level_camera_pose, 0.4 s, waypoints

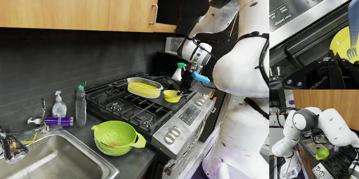R 341 411 988, -29 96 -3, -87 -28 -40, 3. Camera 522, 4 38 92, 99 -11 0
R585603497471596497413472460003

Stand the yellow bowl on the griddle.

R583605500469595500413471460000
